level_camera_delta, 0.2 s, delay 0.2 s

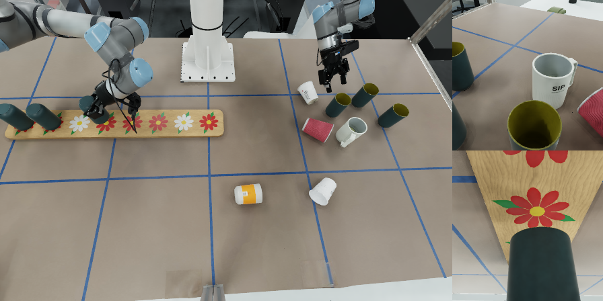R -485 677 477, -82 58 -4, 5 0 -100, 68. L 513 690 620, 40 67 -62, -84 0 -54, 88. Camera 810, 4 91 41, 100 -5 0

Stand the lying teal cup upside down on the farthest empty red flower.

R499523501500500500459 L512521478500500500500
